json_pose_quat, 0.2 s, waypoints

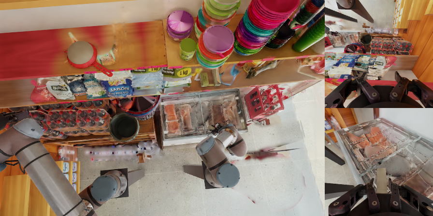R 394 -533 -790, 29 40 -87, 81 -59 0, 48. L 347 603 452, 50 -1 -87, -2 100 -2, 88. Camera 85 14 1264, 27 -2 -96, -9 -100 0
{"right": {"position": [0.394, -0.533, -0.790], "rotation": [0.117, -0.860, -0.440, -0.230], "gripper": 0.048}, "left": {"position": [0.347, 0.603, 0.452], "rotation": [0.256, -0.013, 0.967, -0.006], "gripper": 0.088}}

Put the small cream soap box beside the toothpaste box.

{"right": {"position": [0.394, -0.532, -0.778], "gripper": 0.008}}
